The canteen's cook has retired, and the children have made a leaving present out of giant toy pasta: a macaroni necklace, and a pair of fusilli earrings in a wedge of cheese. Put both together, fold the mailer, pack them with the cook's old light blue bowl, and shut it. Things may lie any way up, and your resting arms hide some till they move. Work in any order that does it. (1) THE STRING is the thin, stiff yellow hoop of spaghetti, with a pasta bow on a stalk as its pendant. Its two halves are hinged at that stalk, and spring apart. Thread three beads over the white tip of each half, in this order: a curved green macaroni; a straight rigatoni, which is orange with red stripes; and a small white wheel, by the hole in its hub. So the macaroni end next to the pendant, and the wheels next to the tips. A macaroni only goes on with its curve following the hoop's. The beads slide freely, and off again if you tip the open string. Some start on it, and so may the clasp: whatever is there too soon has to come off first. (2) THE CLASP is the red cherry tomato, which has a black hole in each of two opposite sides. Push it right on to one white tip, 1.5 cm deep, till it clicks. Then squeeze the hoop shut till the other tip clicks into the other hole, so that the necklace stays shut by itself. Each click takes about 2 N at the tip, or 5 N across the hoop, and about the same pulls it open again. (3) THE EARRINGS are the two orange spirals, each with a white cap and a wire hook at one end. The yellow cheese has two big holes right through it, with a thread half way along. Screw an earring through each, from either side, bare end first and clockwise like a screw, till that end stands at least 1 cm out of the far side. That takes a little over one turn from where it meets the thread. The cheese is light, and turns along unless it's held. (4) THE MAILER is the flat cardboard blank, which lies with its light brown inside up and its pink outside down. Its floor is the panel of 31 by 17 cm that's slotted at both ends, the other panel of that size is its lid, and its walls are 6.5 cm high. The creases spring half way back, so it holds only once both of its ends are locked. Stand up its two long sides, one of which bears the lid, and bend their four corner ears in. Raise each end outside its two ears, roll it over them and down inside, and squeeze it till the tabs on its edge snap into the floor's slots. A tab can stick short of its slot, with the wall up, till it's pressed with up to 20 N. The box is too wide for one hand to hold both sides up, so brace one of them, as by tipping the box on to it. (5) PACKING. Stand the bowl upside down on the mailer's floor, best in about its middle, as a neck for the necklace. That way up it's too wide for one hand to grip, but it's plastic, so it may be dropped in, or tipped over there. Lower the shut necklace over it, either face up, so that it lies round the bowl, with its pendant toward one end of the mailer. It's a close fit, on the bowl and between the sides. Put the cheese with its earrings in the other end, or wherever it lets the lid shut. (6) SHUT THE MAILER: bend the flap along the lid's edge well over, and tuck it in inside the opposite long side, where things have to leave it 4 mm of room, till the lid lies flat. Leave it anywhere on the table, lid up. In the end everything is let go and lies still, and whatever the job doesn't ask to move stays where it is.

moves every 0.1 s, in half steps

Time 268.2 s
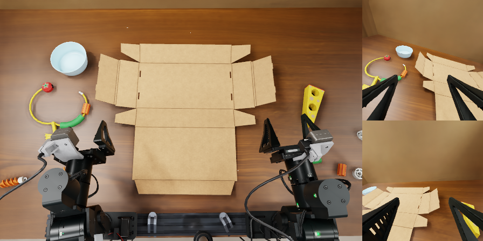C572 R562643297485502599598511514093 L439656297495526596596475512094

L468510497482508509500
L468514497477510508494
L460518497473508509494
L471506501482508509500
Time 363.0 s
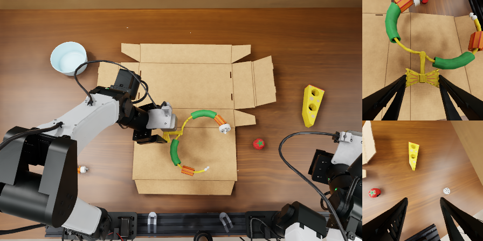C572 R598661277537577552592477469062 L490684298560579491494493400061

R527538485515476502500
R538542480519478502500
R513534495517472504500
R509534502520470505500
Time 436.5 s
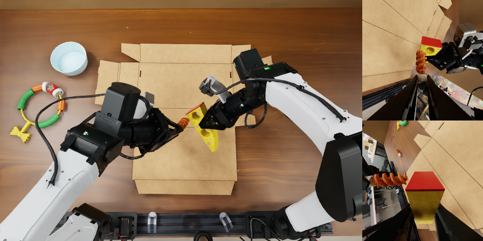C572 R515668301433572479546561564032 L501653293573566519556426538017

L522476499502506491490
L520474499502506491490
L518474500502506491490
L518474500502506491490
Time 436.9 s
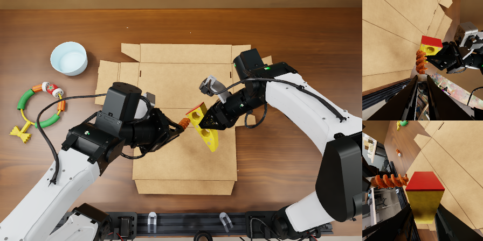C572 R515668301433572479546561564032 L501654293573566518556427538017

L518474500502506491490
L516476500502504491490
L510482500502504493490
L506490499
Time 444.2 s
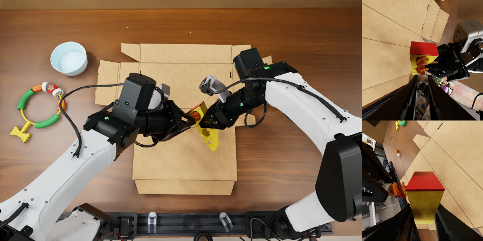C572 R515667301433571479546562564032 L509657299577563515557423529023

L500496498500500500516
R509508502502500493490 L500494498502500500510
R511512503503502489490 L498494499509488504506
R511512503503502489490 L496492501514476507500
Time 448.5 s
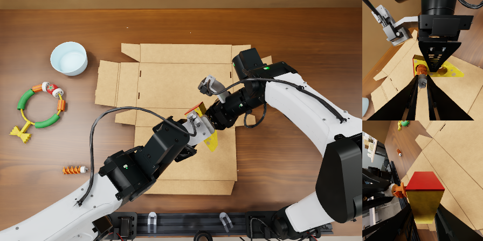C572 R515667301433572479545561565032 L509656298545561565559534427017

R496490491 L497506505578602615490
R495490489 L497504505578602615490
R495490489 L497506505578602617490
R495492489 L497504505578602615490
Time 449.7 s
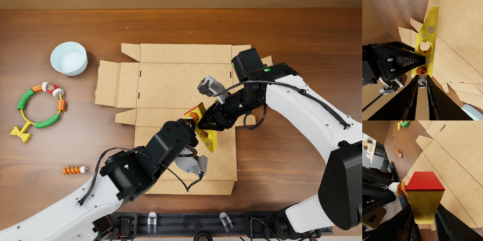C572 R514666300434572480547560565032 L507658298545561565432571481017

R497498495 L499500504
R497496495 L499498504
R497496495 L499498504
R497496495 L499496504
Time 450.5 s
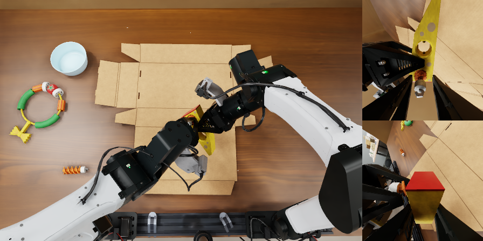C572 R512665298433571478544562565032 L506659298543562565435572474039

R509506510 L506488501443420409500
R509506510 L506488501433408395500
R508506508 L506488501429402388500
R506506507 L508488500426400384500
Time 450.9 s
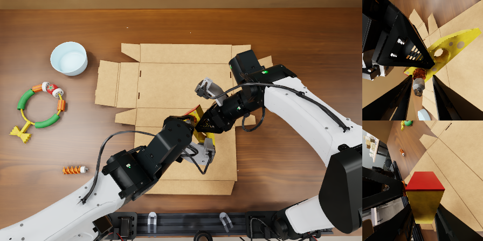C572 R512665298433571478544562565032 L507659298542563566491575434039

R506506507 L508488498426398382500
R506506507 L508488498424398383500
R505506505 L508488498423398381500
R503504505 L508488500423396381500
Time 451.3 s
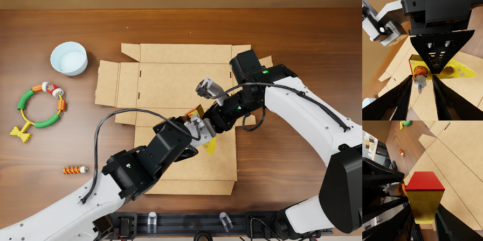C572 R513665298433572479545561565032 L508658298542563565559535428039

R503504503 L508488500423396381500
L508488498423396381500
L506488499423398381500
L506488499426398382500
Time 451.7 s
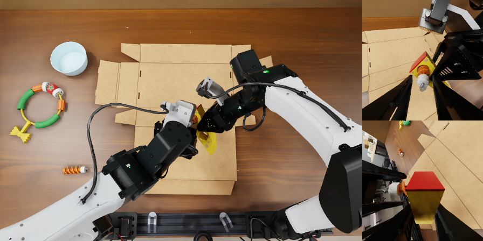C572 R513665299434572479545561565032 L508658299542563565590480461039

L506488499426398382500
L508490498423398381500
L508490498446426412500
L508490498466456445500
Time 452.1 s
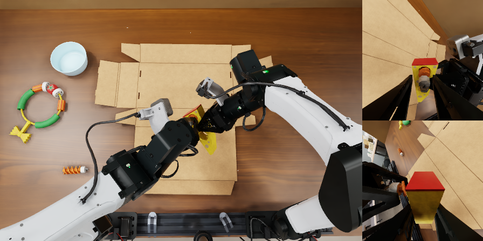C572 R513665299434572479546561565032 L507657300542563565572433519039

L508490498485482471470
L506490499494494485470
L508490498498500490486
L505492497498502492491
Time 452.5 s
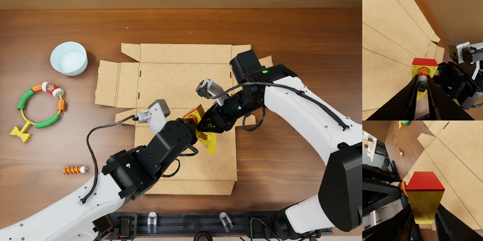C572 R513666299434572479545561565032 L507657300543563565564428528018

R498496500 L505492497518530524492
R498496499 L505492497539558556492
R496494499 L505492497557584583490
R495494497 L505492497567596597490
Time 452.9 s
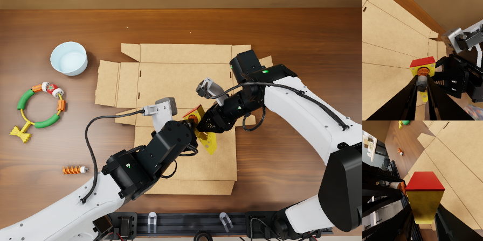C572 R513666298434572479545561565032 L508657300542563565583445499018

R495492495 L505492497571604604490
R495492495 L505492497574606607490
R495492495 L505492497574608609490
R495492495 L505494497574608609490
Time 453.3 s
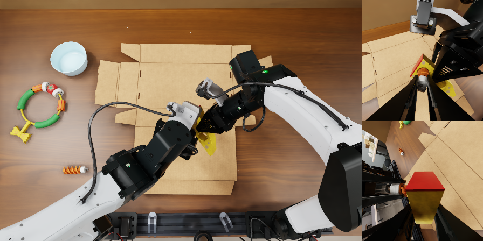C572 R513665298434571478545562565032 L508657299542562566584501445018

R495490495 L505494497575608611490
R497490495 L505492497575608611490
R497490495 L505494497575608611490
R497490497 L505494497575608611490
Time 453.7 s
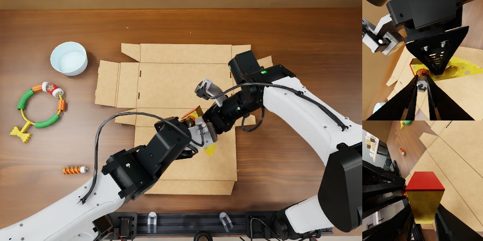C572 R512665297433571477544563564032 L508658299543562566532558425018

R499490494 L505494497575608611490
R499488494 L505494497575608611490
R499488494 L503494497575608611490
R499488494505502497490 L503494497575608611490
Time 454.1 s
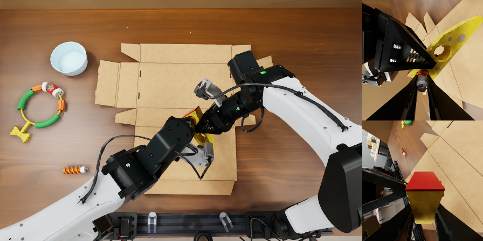C572 R512665297433570477544563564032 L507658299543562566459578453018

R501490496505502497490 L503494497555578579490
R501492498505502497490 L503494497534548547490
R503492497505502495490 L501494498518526524490
R501492496503502495490 L502494500509514512490
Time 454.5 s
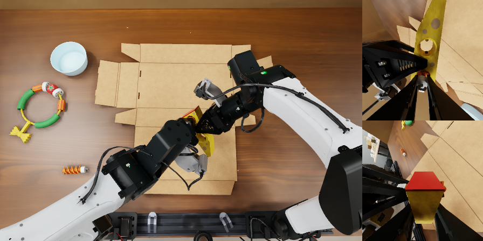C572 R512664297433571477545563564032 L507658299544561566432570480018

R503494497 L501494498506508507490
R504496499 L500496498503506503490
R501500498 L499500496
hold
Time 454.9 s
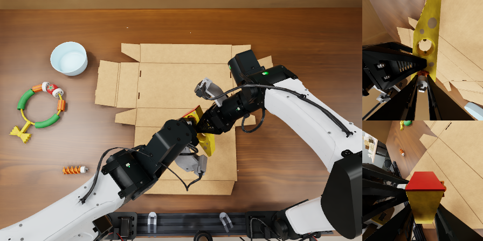C572 R512663297434572479546561564032 L507658299544561566429569484018

hold
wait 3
R501504498 L498502499
L498502499
hold
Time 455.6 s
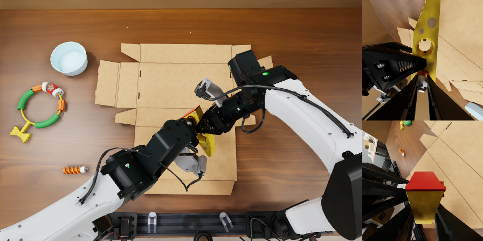C572 R512663297434572479546561564032 L507657299545561565429569484018

hold
hold
L500502500498498500519
L500500500500500500519
L500498502500500498513
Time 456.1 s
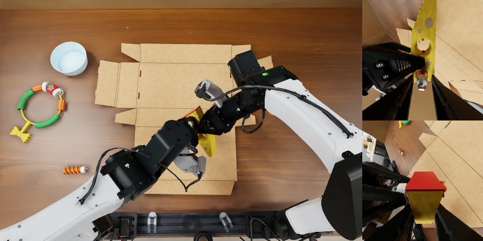C572 R512664297435573479547560564032 L507658298544562565429568484035

R498498499
R498496499
R496498499
R496498499 L484478477497496497500
R498498499 L466454453495490495500
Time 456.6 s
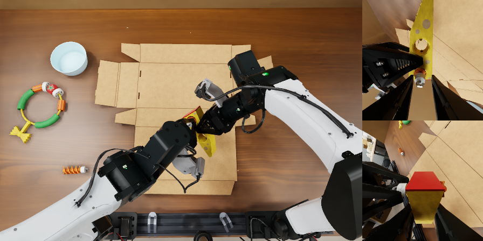C572 R512664297435573479547560564032 L504657296543564564428567481035

R498498499 L459446459489478488500
R498498499 L470448477487468482500
L479458497483458480500
L482460502482456478500
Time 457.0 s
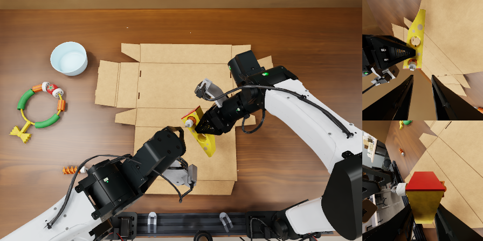C572 R512664297434572479547561564032 L497654290536569563435566464035

L484460504484454475500
L484464502484452475500
L484470502484452475500
L482472502484450475500
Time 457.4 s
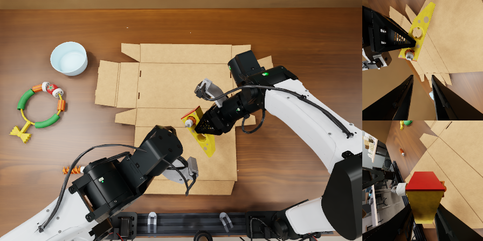C572 R512663297434572479546561564032 L493652289527574562451566443035

L482476502484450477500
L483478504485450479500
L483482504486450479500
L483482504486448479500
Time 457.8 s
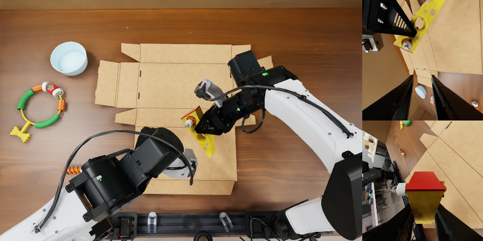C572 R512663297434572479546561564032 L489651287519578559472562427035

L481484505489448480505
L481484507489446480505
L477486508491446482500
L477486508491444482500
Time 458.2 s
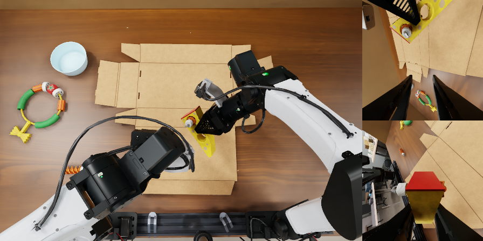C572 R512663297434572479546561564032 L485652286510583556496556417040

L477486508494444483500
L477486508494444483500
L477488508496444483500
L475490508496444484500
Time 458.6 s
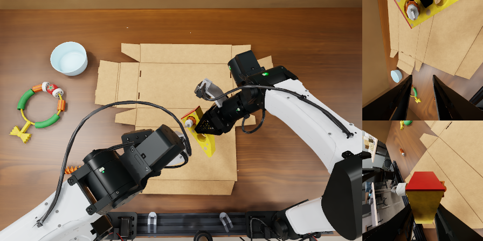C572 R512663297434572479546561564032 L481653285502585552519551416040

L475490508499442486500
L475492508499442486500
L475492508501442485500
L475492508501442487500
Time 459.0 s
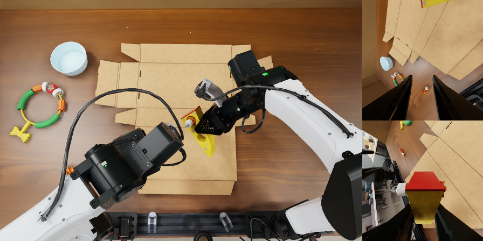C572 R512663297434572479546561564032 L476654283492588546547545424040

L477492508501446489500
L480490509504452491500
L484490510504458493500
L484490510505462495505
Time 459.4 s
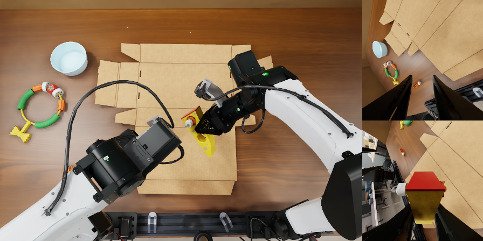C572 R512663297434572479546561564032 L472655283485589542565541436041

L484490510505464497505
L484490510505466497500
L488488511505472497500
L493486512506480499500
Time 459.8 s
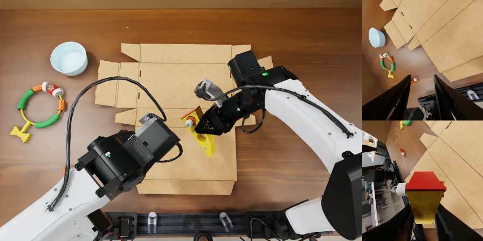C572 R512663297434572479546561564032 L470656282481590539575539447044

L497486513506490501500
L499486513505494503500
L499486513505496503500
L499486515505498503500
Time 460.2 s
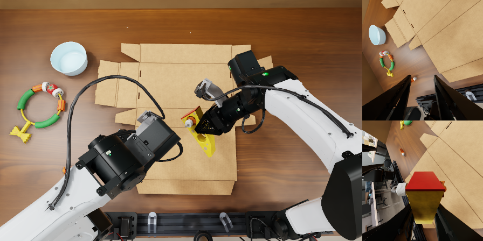C572 R512663297434572479546561564032 L470655283480590539577539450044

L499488511
L498494507
L499496504
hold
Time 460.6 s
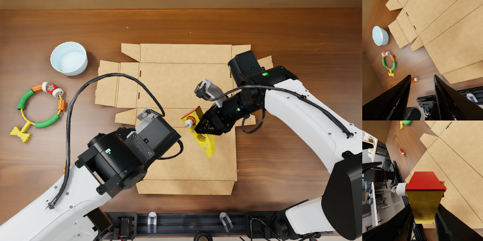C572 R512663297434572479546561564032 L470654284479589541577541451044

hold
hold
hold
L491506496500486498500
L482510494500468498500
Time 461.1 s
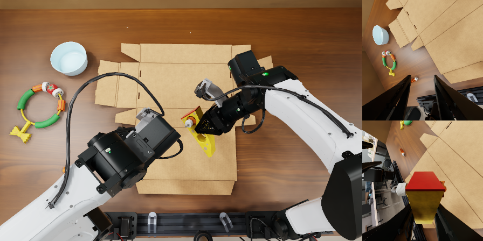C572 R512663297434572479546561564032 L469655284477589539578541453044

L475512492501454496500
L474514494502448493500
L474512494506444492500
L474514494506444492500
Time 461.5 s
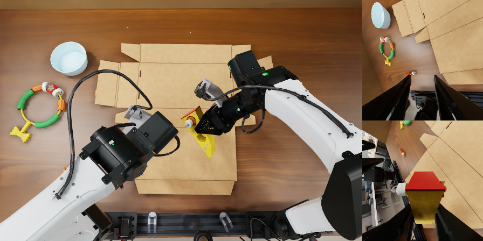C572 R512663297434572479546561564032 L464656283470589533588540473044

L473516492509442494500
L471518491509442496500
L469522489508442498500
L467524490508442500500
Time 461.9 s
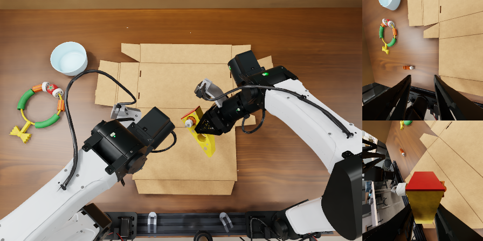C572 R512663297434572479546561564032 L460658283463589527592538499044

L466528486508442500500
L463530484509442502500
L462532480507442504500
L462532479508444506500
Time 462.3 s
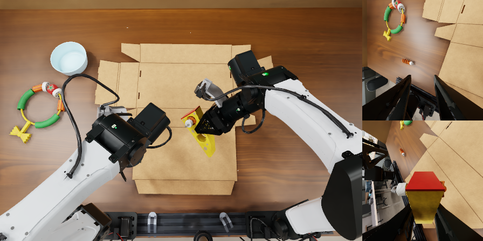C572 R512663297434572479546561564032 L456660283457588519589537527044

L462532479510444508500
L460532479510444508500
L460532481511444510500
L460534479511444510500
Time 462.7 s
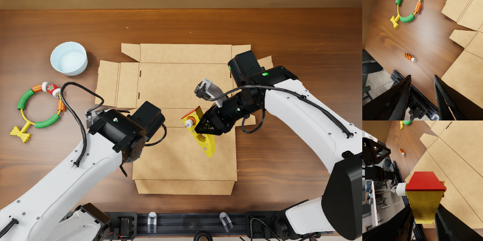C572 R512663297434572479546561564032 L450664282451586511577537552044

L460534479513446511500
L460534479514446513500
L462534480515446513500
L463536482516446515500
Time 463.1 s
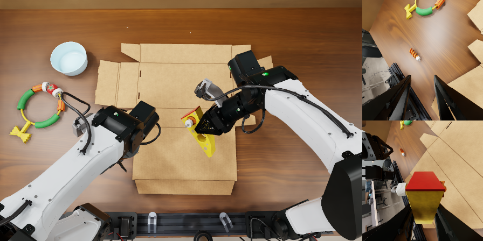C572 R512663297434572479546561564032 L445668280444583502558538572044

L464536480518446514500
L464538480518448516500
L462540479519448518500
L462540479519448518500
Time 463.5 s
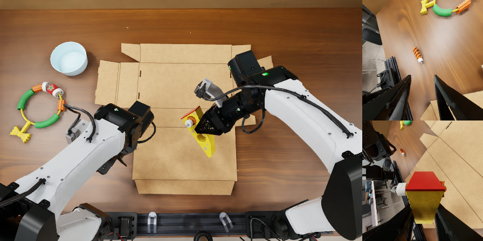C572 R512663297434572479546561564032 L440673279440579494535534588044

L464540478517452518500
L468536479516458517500
L472532480512466516500
L479522481509476512500
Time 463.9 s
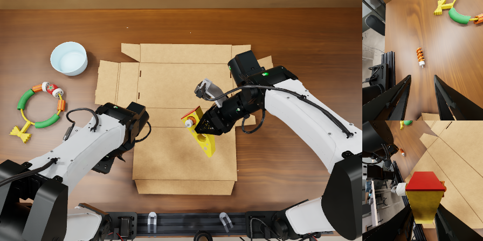C572 R512663297434572479546561564032 L436677278436576487514528595044

L481520480507480511500
L481520480507482511500
L481524480505482511500
L481524480505482511500
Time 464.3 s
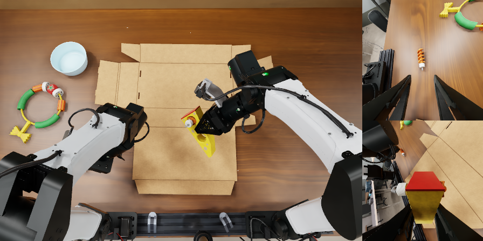C572 R512663297434572479546561564032 L434679278435574485505524597044

L483522480504482509500
L483518480502484510500
L487514481499488506500
L489512480499494506500
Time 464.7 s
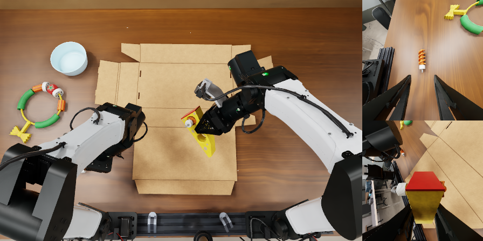C572 R512663297434572479546561564032 L432681277434573482498522598044

L493510481
L493508481
L494508483
L494508483
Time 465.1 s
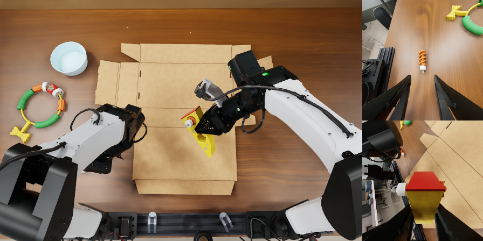C572 R512663297434572479546561564032 L432681276434572481496522598044

L495506487
L498504492
L499502496
hold
